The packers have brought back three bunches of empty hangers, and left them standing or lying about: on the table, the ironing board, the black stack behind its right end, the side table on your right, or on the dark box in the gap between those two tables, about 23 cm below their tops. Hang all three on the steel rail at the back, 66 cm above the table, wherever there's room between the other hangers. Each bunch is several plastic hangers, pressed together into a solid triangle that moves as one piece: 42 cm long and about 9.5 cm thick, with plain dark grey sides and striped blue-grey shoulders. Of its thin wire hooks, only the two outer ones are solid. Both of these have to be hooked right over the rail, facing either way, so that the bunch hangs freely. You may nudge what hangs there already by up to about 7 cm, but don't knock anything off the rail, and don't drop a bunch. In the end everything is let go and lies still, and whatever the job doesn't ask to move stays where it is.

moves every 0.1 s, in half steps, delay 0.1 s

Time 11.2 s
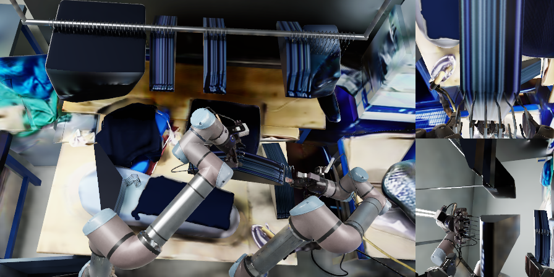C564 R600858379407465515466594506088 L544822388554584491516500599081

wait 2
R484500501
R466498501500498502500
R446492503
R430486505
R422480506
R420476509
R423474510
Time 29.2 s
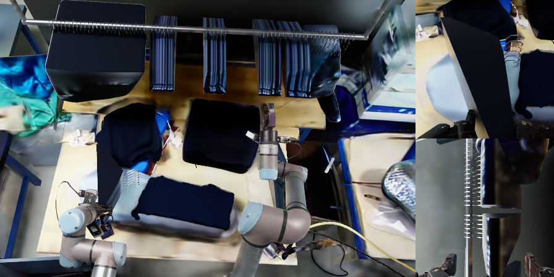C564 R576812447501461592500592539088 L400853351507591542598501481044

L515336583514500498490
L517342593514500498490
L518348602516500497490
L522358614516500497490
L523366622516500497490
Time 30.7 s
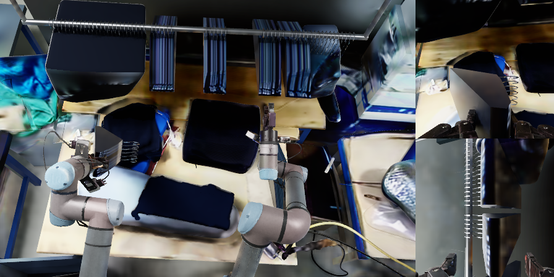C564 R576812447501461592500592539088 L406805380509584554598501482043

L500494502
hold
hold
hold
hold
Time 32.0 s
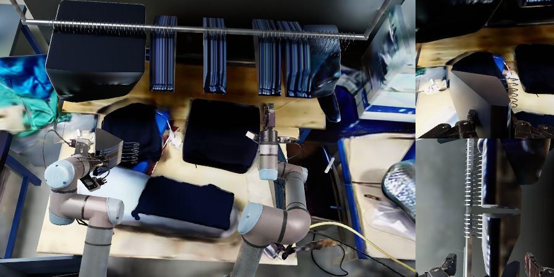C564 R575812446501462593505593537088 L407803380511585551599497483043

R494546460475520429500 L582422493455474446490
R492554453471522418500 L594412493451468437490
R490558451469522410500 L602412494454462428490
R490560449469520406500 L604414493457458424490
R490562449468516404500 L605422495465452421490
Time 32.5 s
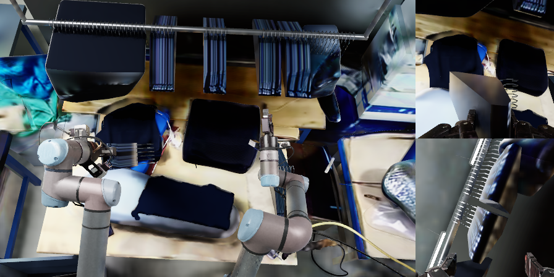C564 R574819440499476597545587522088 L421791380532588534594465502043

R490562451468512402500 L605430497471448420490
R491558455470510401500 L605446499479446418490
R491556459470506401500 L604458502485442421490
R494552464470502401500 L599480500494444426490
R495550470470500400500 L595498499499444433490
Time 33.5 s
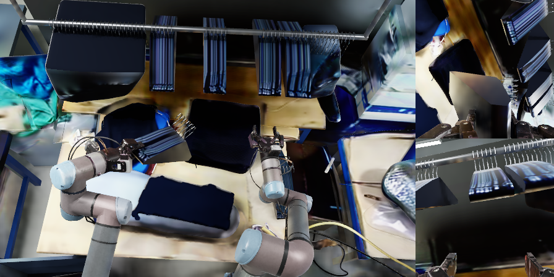C564 R573834430495510599600506504088 L450789381559555559537417541043

R510528496474480401500 L589618486535452468490
R512526498474476403500 L589612488542454469490
R514522500474474403500 L587604488546456468490
R516520499475470405500 L585586499548456472490
R516520499475466405500 L584570507550456474490
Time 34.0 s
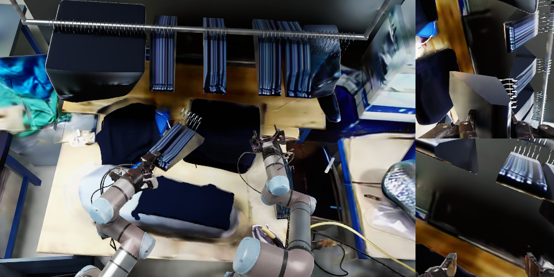C564 R574838430494527596589458518088 L464806380549532581515405529043

R517522495475464407500 L580556522549454478490
R519522493475460407500 L580550534547452480490
R520524489475458409500 L580546546546448485490
R522526484475454409500 L580546554543446487490
R525530478476452411500 L574546555537450492490
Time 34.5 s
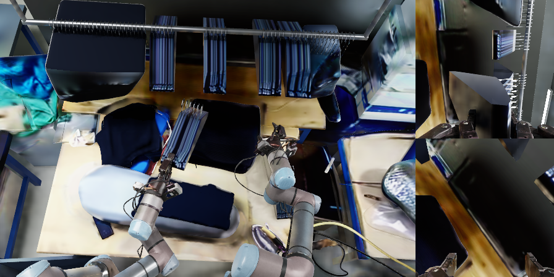C564 R577842429492545589549424543088 L478813387526502597500400502043

R526534474476450413500 L565542552531454493490
R529538467474446415500 L546534537522468497490
R531542463475444417500 L530524524514480498490
R534546458475440419500 L516516514508488499490
R535548454475438419500 L509508507504494499490
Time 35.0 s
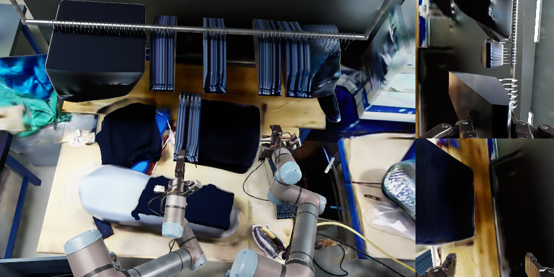C564 R581847425492559581503419559088 L485818392510491599499400491042

R538550449473436421500 L505504503
R540552447474434423500
R543554442474432427500
R547554440473430429500
R550554435473428431500
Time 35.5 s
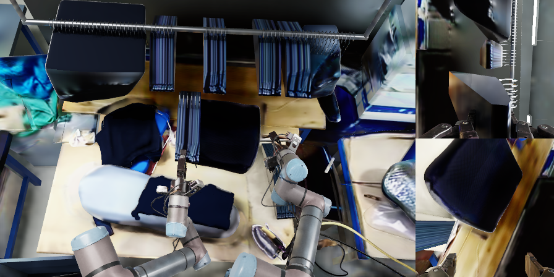C564 R587855417493572569452437561088 L485818392508490599499401490042

R552552433471426434500
R554550431472422438500
R555548428470420440500
R557544426471418444500
R559542424469416446500
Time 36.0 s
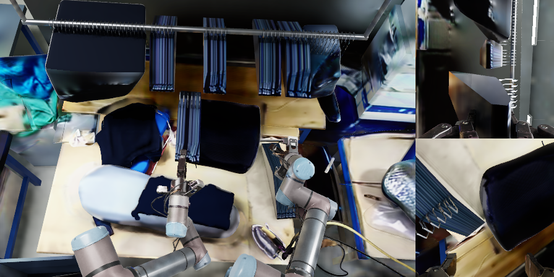C564 R596863405495585553412471538088 L485818392509490599499400490042

R560540422470414450500
R560538420470412454500
R551566441474422462500
R541594463477432469500
R527608490482452479500
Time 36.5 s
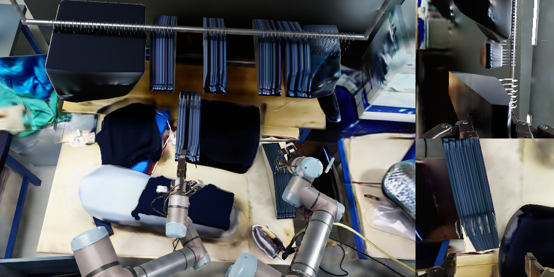C564 R604871396496592538400496499088 L485818392509490599499400490042

R515616508488470488500
R508588513493484493500
R502560512497492496500
R501536506
R500520502
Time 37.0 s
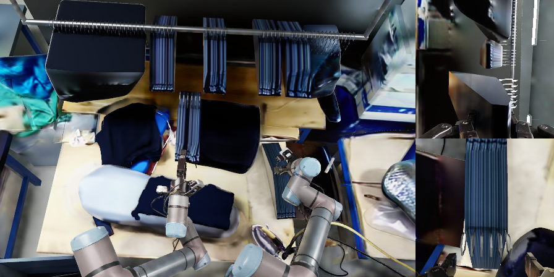C564 R605883397496594534401500490088 L485818392509490599499400490042

R500512500
R500508500
R500506500
hold
hold
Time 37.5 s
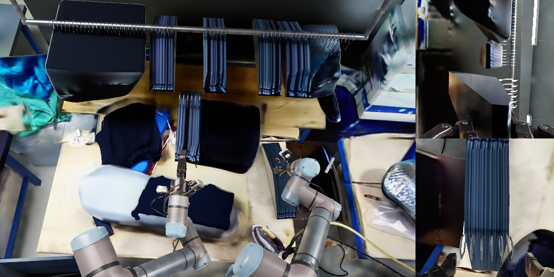C564 R605884397496594534401500489088 L485818392509490599499400490042

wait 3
L501504520
L503508542504498497490
L503508572506496497490
L503506597507496495490
L502496617508496497490
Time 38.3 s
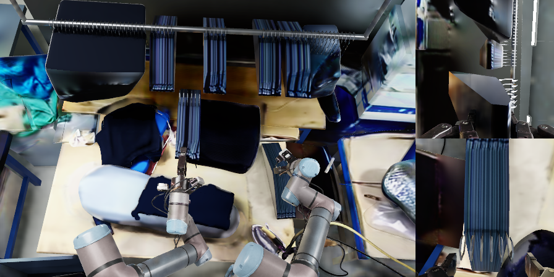C564 R605884397496594534401500489087 L486819398507489599498401489042

L503484631508498497490
L502474639508498499490
L501468644508500499490
L501466646508500499490
L501464648508500499490
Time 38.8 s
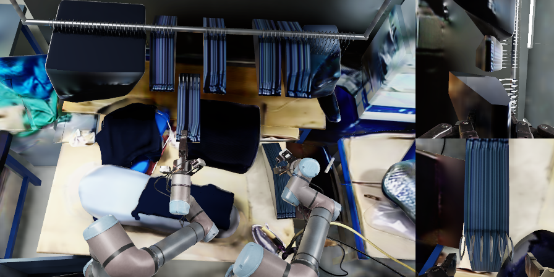C564 R605884397496594534401500489087 L486816418506485599497401485042

L501464648508500499490
L501464648508500499490
L501466634508500501490
L500470617508500501490
L501478583
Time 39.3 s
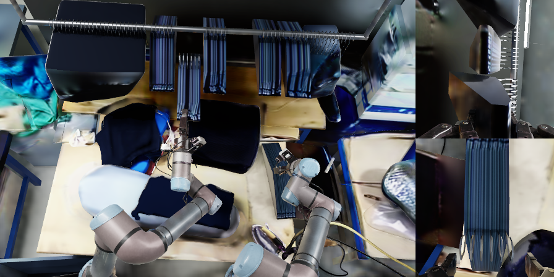C564 R605884397496594534401500489087 L486811440506481598497402481042

L501486555
L501492530
L500496514
L501498506
hold
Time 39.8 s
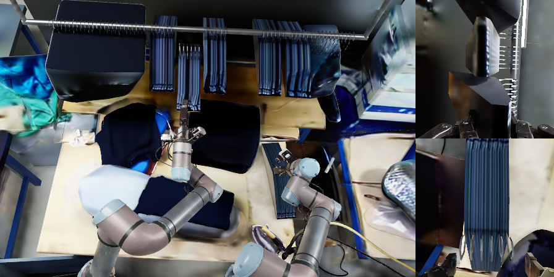C564 R605884397496594534401500489087 L486809446506479598497402479042

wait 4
L500502522
L499504545
L498504575
L498504600
L499502609
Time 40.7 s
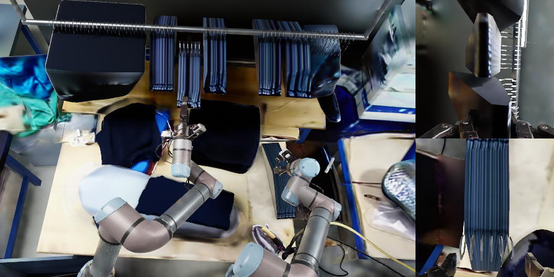C564 R605884397496594534401500489087 L486810452506479598497402479042

L500498613
L501486605
L501472595
L500456579
L502442564
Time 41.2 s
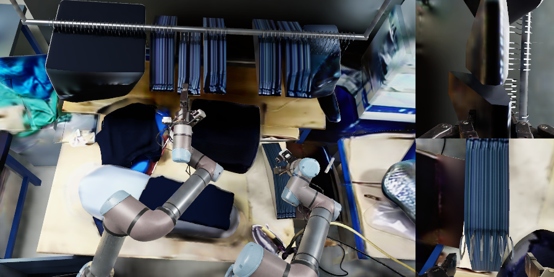C564 R605884397496594534401500489087 L487808468506479598497402479042

L502434548
L501428534
L501428520
L499430508
L498444490
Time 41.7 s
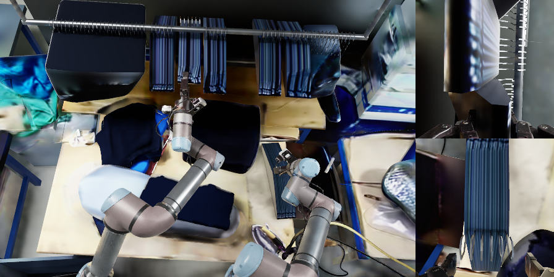C564 R605884397496594534401500489087 L487798474506479598498402479042

L498454474502500500490
L496468464504500499490
L498488460506500499490
L498504462508500499490
L497514466510500498490
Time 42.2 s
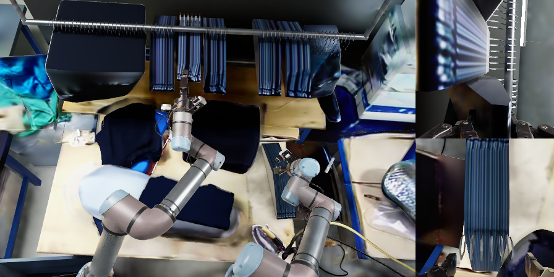C564 R605884397496594534401500489087 L487793471506478597497403478042

L498522474510500498490
L499526480510500498490
L500530486512500498490
L501536492512500500490
L502536498512500500490
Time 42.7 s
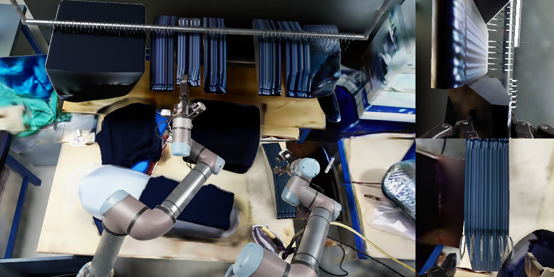C564 R605884397496594534401500489087 L486797468506472596497404472042

L502536500512500500490
L501534504512500500490
L499532506512500500490
L499530508512500498490
L499530508512500498490
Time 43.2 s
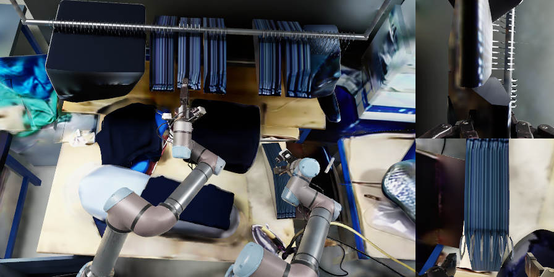C564 R605884397496594534401500489087 L487803468506466594497406466042

L499522506508500499490
L499516504506500499490
L498508502
L498504502
hold
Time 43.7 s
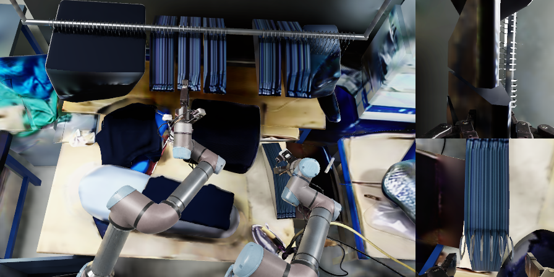C564 R605884397496594534401500489087 L487805469506463593496407463042

hold
hold
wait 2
R503514506 L500500500500500500540
R508528511501500504500 L502500500500500500540
R508542515 L502500500500500500540
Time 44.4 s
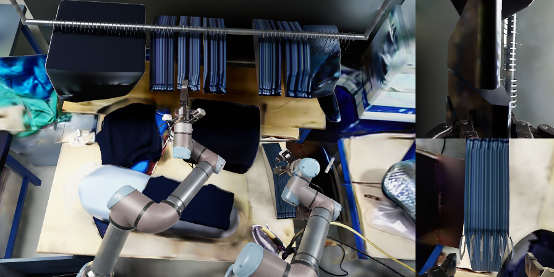C564 R606885398496594534401499489087 L486805469506463593496407463043

R507550519 L502500500500500500540
R503554520 L502500500500500500540
R501556520 L500502500500500500527
R499556520 L500502500500500500512
R497556521 L500502500500500500505
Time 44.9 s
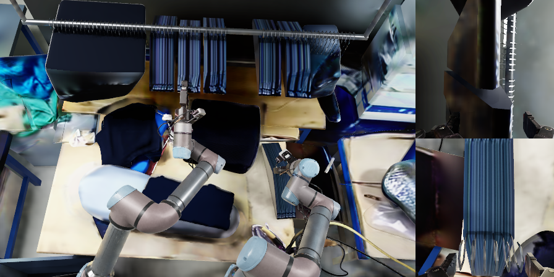C564 R606893400495594534401498489087 L486805469506462592496407463084

R497542517 L499510482500500500505
R498530511 L498516462
R499518506500500500460 L495528432
R501508504500500500460 L493532404
R500504502500500500460 L492536400
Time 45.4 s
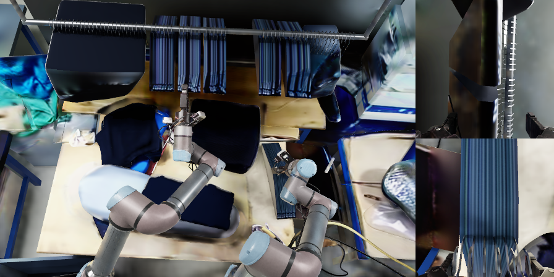C564 R606898402494594534401498489087 L486808464506462593496407463088

L492534402
R500500500500500500460 L492524426
R500500500500500500460 L494514450
R500500500500500500460 L496506472
L496502486
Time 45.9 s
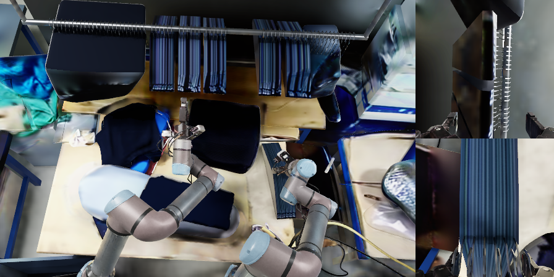C564 R606898402494594534401498489081 L486812452506462593496407463088

L497498492
L497498496
hold
hold
hold
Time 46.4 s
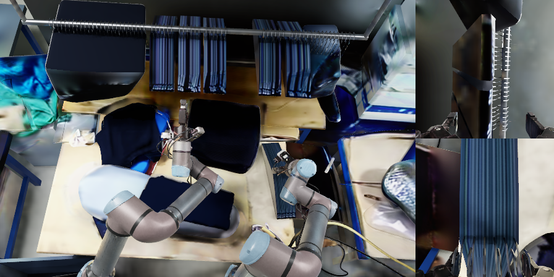C564 R606898402494594534401498489081 L485812451506462592496407463088

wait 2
R500478500 L506504477498504502500
R500454500 L513510451498508502500
R496418503 L520520400497514505500
R493382505 L528528358497520507500
R472352515502506498490 L526534322497526509500
R451332524502510498490 L523538300497530509500
R430320531502514498490 L515540287497532509500
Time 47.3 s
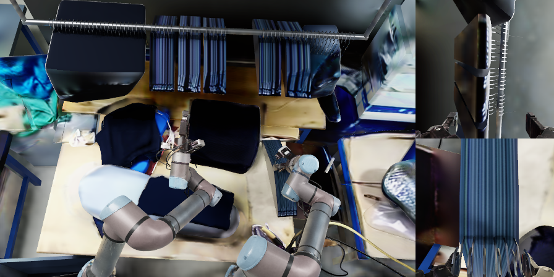C564 R603881404495594534400498491081 L489816430517464592496407465088

R415312538502518498490 L509540280497532509500
R405308539500520498490 L511540277497534509500
R399306538500524498490 L513538277497536507500
R396304533498526498490 L528544281495538509500
R393304527498530498490 L543548285492540511500
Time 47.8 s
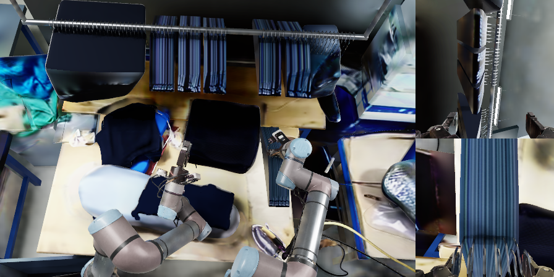C564 R591856409499594534400499501081 L491821400533466588493406467088

R395304513492538499490 L553558289490542514500
R396306498488544500490 L560568292490542516500
R397306490488550500490 L571566298492546511500
R396304484490552502490 L584562302495548509500
R395308474492554501490 L606542325500550500500
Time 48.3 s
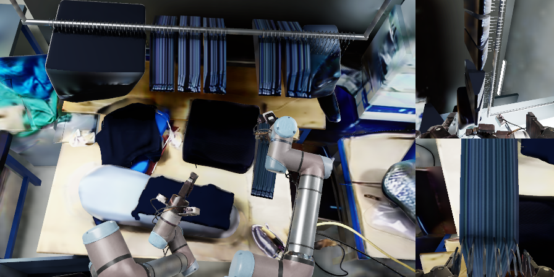C564 R574824411507596528403500525081 L503831366556473578492404473088

R391314465494554501490 L626524348503548495500
R400340459496550501490 L619504408505536493500
R410364458496544501490 L609492460503526495500
R436406466498532500490 L577490490503514495500
R460440476498520500490 L549492504502508498500
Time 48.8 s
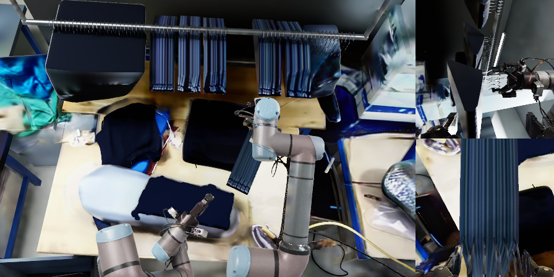C564 R559802406513596523412500548081 L519831353568470567485405473088

R479466485498512500490 L527496506
R491482491 L513500504
R495490495 L507500503
R497494496 L504502501
R500496498
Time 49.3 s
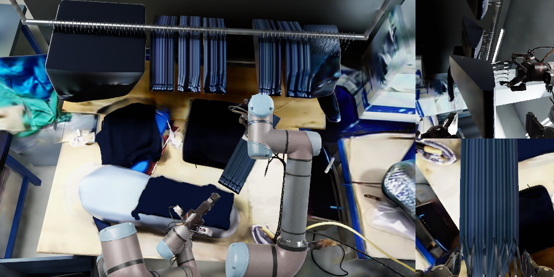C564 R557799404513597522414500551081 L521831353569470566484405473088

hold
hold
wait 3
L512498512
L524494526498500498500
L541490542
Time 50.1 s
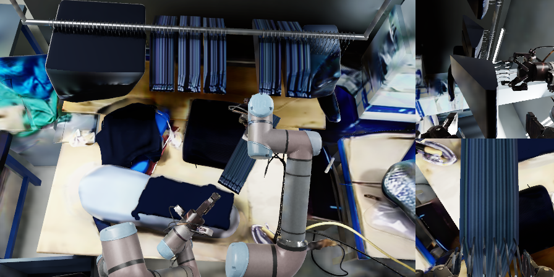C564 R558799404514597522414500551081 L523831355569470566484405473088

L553484554
L560480559
L562476561
L558476558
L555476554
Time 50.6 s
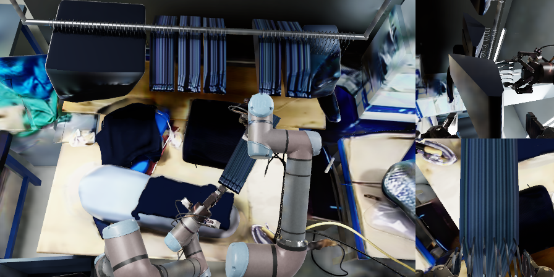C564 R558799404514597522414500551081 L530829362569470566484405474088

L541482540
L526488526
L515494516500500498460
L507496507500500498460
L503498504500500498460
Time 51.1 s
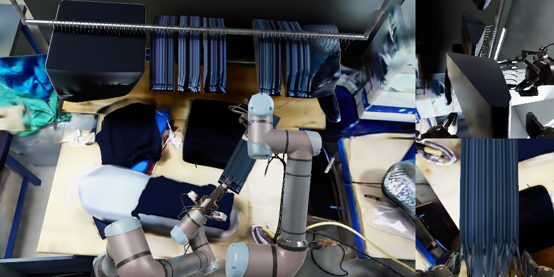C564 R558799404513597522414500551081 L535827367569470566484405474088

hold
L500498502500500500460
L500500500500500500460
L500500500500500500460
L500500500500500500460
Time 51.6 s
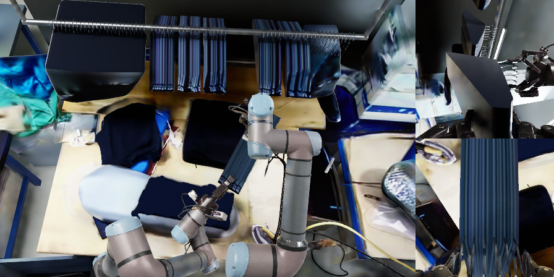C564 R558798404514597522414500551081 L536827367569470566483405474045

L500498500500500500460
L500498500500500500460
L500498500500500500460
hold
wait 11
R498502500500500500514
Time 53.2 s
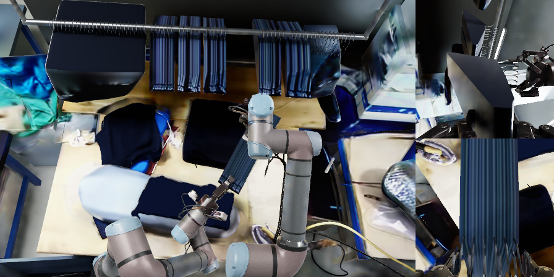C564 R558798404514597522414500551081 L536827367569470566483405474045

R498502500500500500507
R498502500500500500507
R498504500500500500507
R498504500500500500507
hold
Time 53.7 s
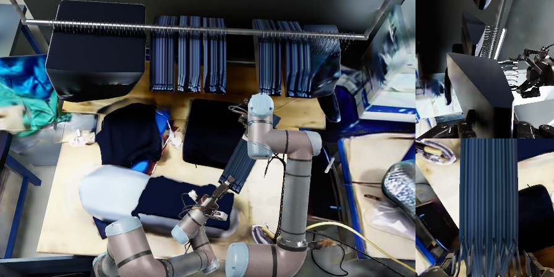C564 R558798404514597522414500551087 L536827367569470566483405474045

hold
hold
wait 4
R497478494
R494458489
R500420478502502502500 L497518507495490507490
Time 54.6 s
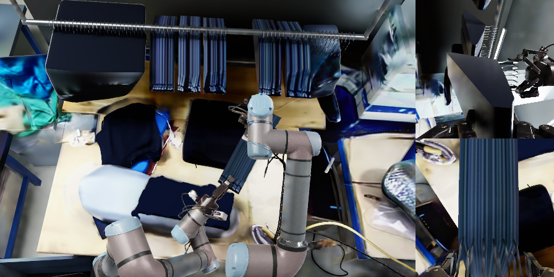C564 R557797404514596523414500551087 L535826367569470566483405474045

R507394470507504503500 L494532515490480514490
R542374457515512508500 L487574484479472518490
R574366446526518512500 L482612450469468521490
R609384432529528514500 L492592499470462517490
R633402420529534516500 L503562558474458512490
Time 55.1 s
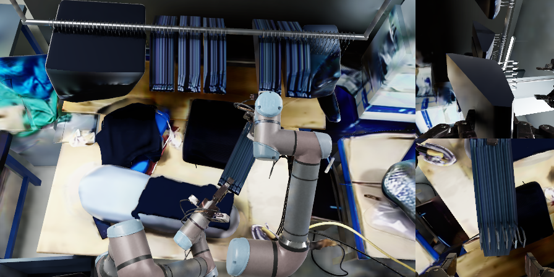C564 R563781398512595529417493556087 L534836365562482576493402482045

R645464418517538518500 L514512623485460506490
R647524420503538520500 L525474668492464503490
R644570422496540525500 L527446694500468500490
R640600423492540528500 L529430706504472499490
R619606432492536528500 L530420712508474499490
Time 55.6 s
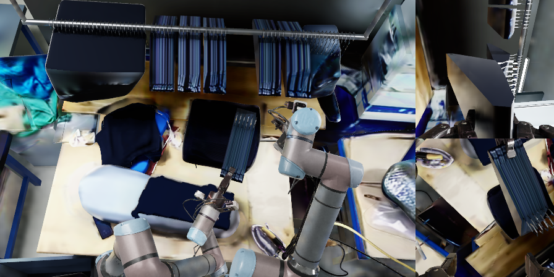C564 R585780386508595532431482570087 L537834386547488588499401487045

R602606443492532526500 L532414714508476499490
R569578461495522519500 L532410714510476498490
R543552475496514513500 L532408714510478498490
R524530486497508507500 L530408712510478498490
R511514494 L529410708512480500490
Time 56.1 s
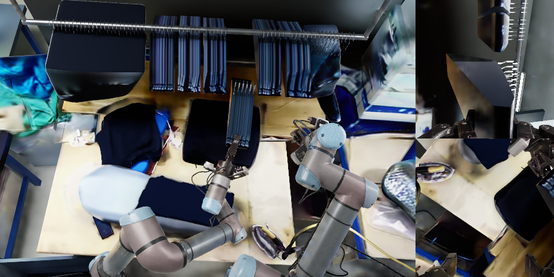C564 R597792379502596528443478579087 L543820421534483592500402482045

R506508497 L525422682510482500490
R504504499 L521434657508484501490
L513454607506490499490
L507472568504494499490
L504486538
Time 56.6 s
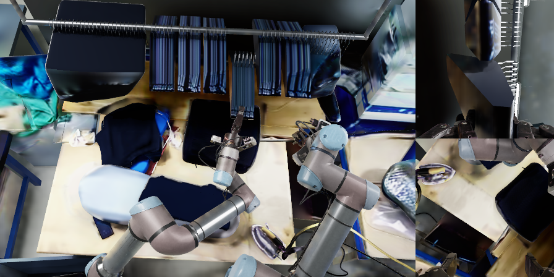C564 R597793379502596527444478580087 L546811441528479594501402478045

L501494520
L502500510
L501502506
L501502504
hold
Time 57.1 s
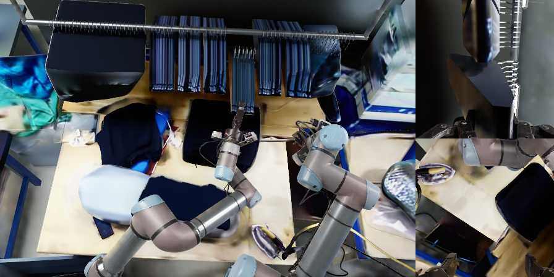C564 R598793379502596527444478580087 L546810444527479594501403477045

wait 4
L499500520
L499502545500498500490
L500502575
L499502597500496498490
L501500609
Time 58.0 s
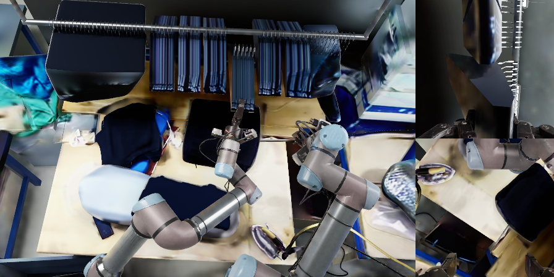C564 R597793379502596527444478580087 L546810450527479594502403477045

L502496613
L503484605
L503472595
L502454579
L500442565
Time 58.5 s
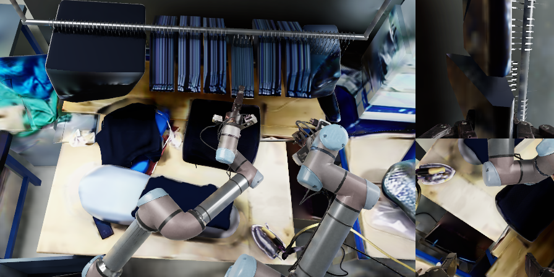C564 R597793379502596527444478580087 L547807467525479594501403478045

L500432549
L499428535
L499428520
L499428508
L500442490
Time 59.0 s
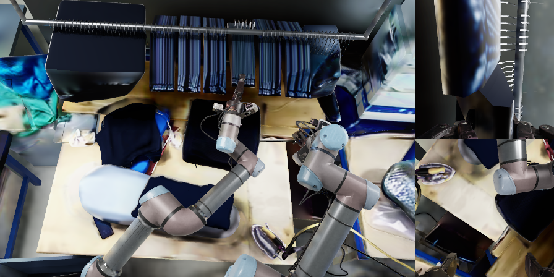C564 R597793379502596527444478580087 L547798472525479594501403478045

L498456476502500500490
L499476466504500499490
L497484458508500499490
L498502462508500499490
L497514468510500498490
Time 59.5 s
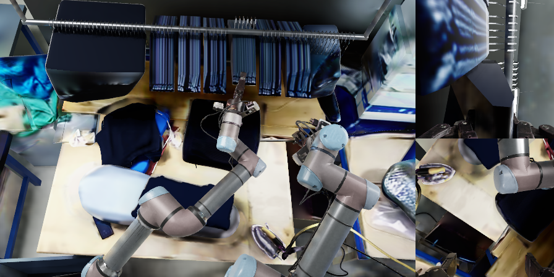C564 R597793379502596527444478580087 L547794468525477594501403476045

L498520474510500498490
L497526480512500498490
L498526486512500498490
L498528490512500500490
L501534496512500500490
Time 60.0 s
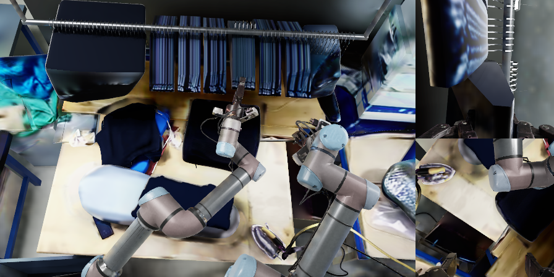C564 R597793379502596527444478580087 L546798465525471592501405470045

L502534500512500500490
L501532504512500500490
L499530506512500498490
L499528508512500498490
L500528510512500498490
